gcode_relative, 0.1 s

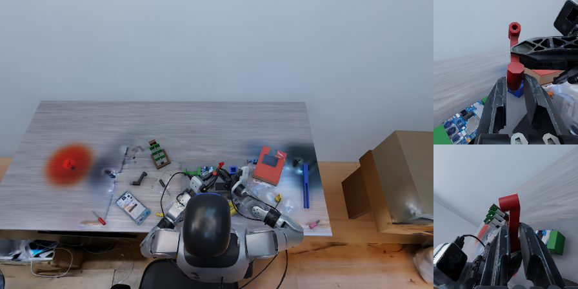R 304 -14 132, 73 68 -1, 43 -48 -76, 10. L 292 6 104, 68 -73 9, -73 -68 4, 17. Camera -99 -28 1049, 50 3 -87, 2 -100 -2

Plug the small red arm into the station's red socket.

T1 G91 G1 X0.0 Y0.0 Z0.0 A0.0 B0.0 C0.0 S25.2
T2 G91 G1 X0.2 Y0.3 Z-0.3 A0.0 B0.0 C0.0 S0.0
